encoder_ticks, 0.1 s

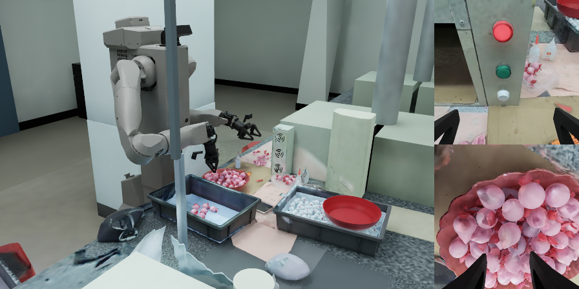R joints -49 -35 91 120 56 32 77, 332 29 116, 13 10 -99, -50 87 2, 41. L joints -40 5 26 -128 14 23 19, 375 391 197, 93 -2 -36, -2 -100 1, 89. Camera 1346 -1466 909, -52 78 -34, 83 55 0
1493,1649,3083,3409,2687,2410,2926,41,1598,2106,2343,587,2204,2311,2262,89

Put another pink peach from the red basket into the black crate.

1508,1663,3096,3372,2716,2414,2900,42,1598,2106,2343,587,2204,2311,2262,89
